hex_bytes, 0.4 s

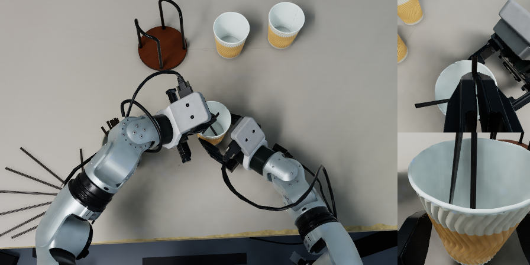R 29 900 314, -75 26 61, 63 0 78, 62. L 21 817 304, 74 55 38, 37 13 -92, 3. Camera 939, 0 95 32, 100 0 0

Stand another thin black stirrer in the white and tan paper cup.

8008008008008008004678008008008008008009C8
